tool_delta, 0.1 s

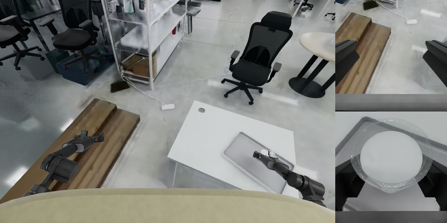R 591 884 445, 22 71 67, 95 0 -31, 53. L -390 763 494, 3 65 76, 100 -3 -1, 78. Base. Camera 1014, 2 75 66, 100 -2 0

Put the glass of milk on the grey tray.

R498497500500500500458 B500500500
